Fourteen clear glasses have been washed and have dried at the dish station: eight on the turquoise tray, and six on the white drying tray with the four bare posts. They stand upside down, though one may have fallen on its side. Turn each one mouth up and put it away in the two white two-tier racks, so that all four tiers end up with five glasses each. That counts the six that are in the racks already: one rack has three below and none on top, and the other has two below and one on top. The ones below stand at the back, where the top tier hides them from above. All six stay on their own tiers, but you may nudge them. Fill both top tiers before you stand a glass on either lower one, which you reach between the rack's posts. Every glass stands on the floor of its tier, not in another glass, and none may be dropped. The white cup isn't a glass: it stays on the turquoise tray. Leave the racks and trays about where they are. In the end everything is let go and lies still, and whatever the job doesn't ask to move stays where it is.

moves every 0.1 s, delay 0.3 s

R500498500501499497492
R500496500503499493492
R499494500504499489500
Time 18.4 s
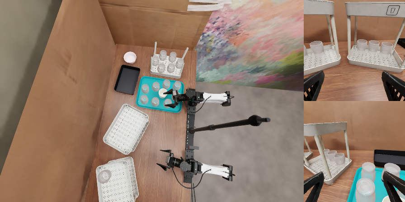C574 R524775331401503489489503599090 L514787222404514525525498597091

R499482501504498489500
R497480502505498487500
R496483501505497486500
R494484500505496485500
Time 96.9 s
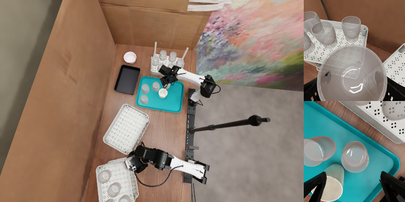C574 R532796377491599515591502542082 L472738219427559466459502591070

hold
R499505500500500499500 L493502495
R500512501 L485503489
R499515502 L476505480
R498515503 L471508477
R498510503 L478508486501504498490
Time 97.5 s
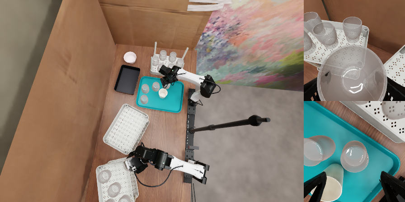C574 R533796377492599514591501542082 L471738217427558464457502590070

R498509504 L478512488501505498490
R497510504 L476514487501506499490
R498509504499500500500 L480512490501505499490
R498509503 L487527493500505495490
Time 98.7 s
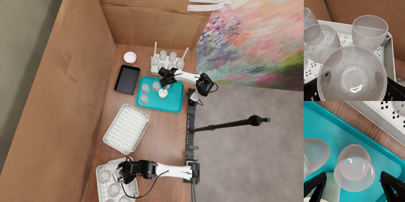C574 R532807379493599514591501541082 L454753201429559462455503589070

R497500503501500501485 L505504505502503499490
R497500502501500501485 L505504505502503499490
R497500502501500501492 L505504505502503499490
R497500502 L505504505502503498490
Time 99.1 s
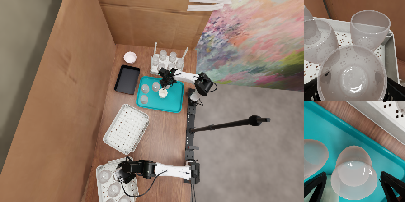C574 R532809379493599514591501541078 L453755201428558462455503589070

R497500502 L505504505502503499490
R498500502 L505504505502503499490
R499500501500500501474 L504504505501503498514
R499500501500500500474 L502504503501502498510
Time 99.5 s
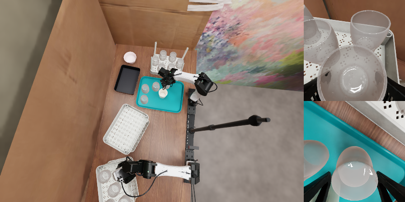C574 R532809379493599514591501541067 L453755201428558462456503590070

R499500500499500500484 L502504502500501499507
R499500500499500500483 L502504501
R499500500499500500483 L501504500
L499502500
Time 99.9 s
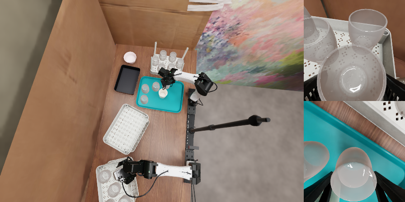C574 R532809380492599515591501541059 L454755202427559465457501590081

R496484502501500502490 L507490506500499501500
R493468504502499504490 L514478511500499502500
R490449505502499507490 L523466514501498504500
R485434508502499511490 L527454516501498507500
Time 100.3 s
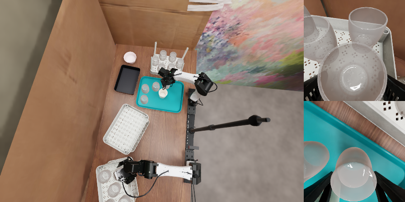C574 R532809380492599515591501541059 L455756202427559465458502591080

R484430510503497519490 L526459522508500505511
R484432510504496525490 L524470529514502502511
R488447505504495522490 L514483526514503501506
R488458491502494522490 L513491532517504499500
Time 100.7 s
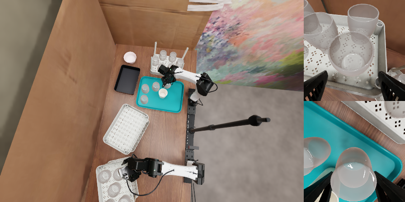C574 R533799380494599511591501541059 L463750207429562467460503591082

R486466480501493523490 L518494535520504496500
R482466469499493526490 L521492539521504495500
R482469460497493525490 L521488539522503496500
R484474463496494521490 L515487532519502498500
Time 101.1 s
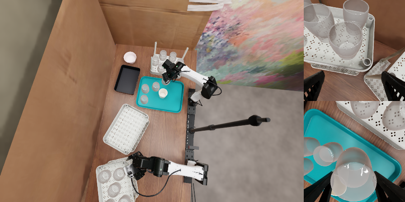C574 R531787381476596513589517543059 L471748214432569476462494592090

R483475459495493521490 L516488533518502497500
R483475456495493522490 L520489535519502495500
R486478461495494519490 L516489531516502496500
R487477459494494520490 L516489532517501495500
